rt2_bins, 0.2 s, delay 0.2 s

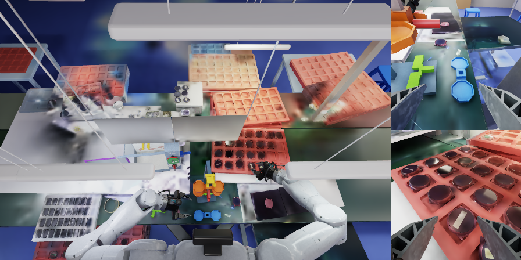R 478 -306 67, 54 56 -63, 70 -72 -3, 54. L 232 73 100, -2 -82 -57, -100 1 2, 74. Camera 30 56 1284, 49 0 -87, 1 -100 1

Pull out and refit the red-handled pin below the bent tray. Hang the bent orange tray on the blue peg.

0 105 148 135 157 155 129 156 144 127 151 121 129 134 25
